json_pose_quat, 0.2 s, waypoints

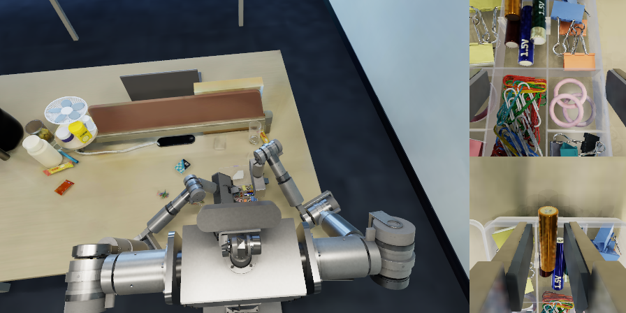R 399 -100 39, -1 0 -100, -100 -7 1, 17. L 371 -22 29, 4 -65 -76, -100 -6 0, 65. Camera -118 10 1237, 51 -2 -86, -6 -100 -2
{"right": {"position": [0.399, -0.100, 0.039], "rotation": [0.002, 0.733, -0.681, -0.004], "gripper": 0.017}, "left": {"position": [0.371, -0.022, 0.029], "rotation": [0.236, 0.683, -0.642, 0.254], "gripper": 0.065}}

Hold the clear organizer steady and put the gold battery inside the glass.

{"right": {"position": [0.399, -0.104, 0.037], "rotation": [-0.071, 0.728, -0.677, -0.078], "gripper": 0.015}, "left": {"rotation": [0.234, 0.686, -0.641, 0.252], "gripper": 0.057}}
